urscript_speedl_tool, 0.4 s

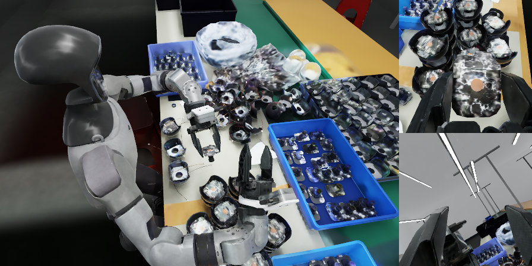R 121 388 275, 7 -57 82, 82 50 27, 55. L 27 490 345, 29 51 -81, -95 4 -31, 42. Camera 697, 0 77 64, 100 0 0

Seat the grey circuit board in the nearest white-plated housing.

speedl(in_tool([0.000, 0.000, 0.000, 0.00, 0.00, 0.00]), a=5) # right
rq_move(77) # right
speedl(in_tool([-0.243, 0.139, -0.045, -0.23, -0.86, 0.11]), a=5) # left
rq_move(157) # left
